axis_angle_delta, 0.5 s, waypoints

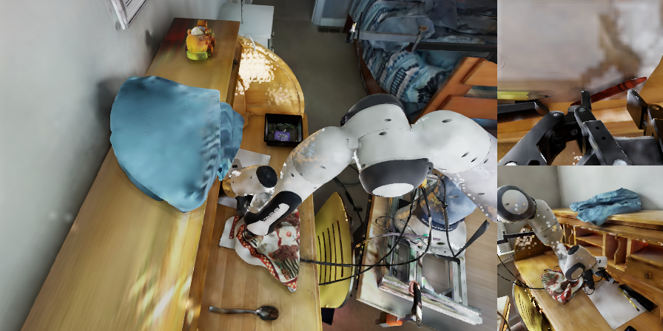R 737 154 15, 68 0 -74, 0 100 0, 37. Camera 407 527 887, 22 -52 -83, -92 -39 0

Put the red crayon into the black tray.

position: -0.5 -0.2 0.2; rotation: 0.09 1.00 0.00 1.0; gripper: 0.0
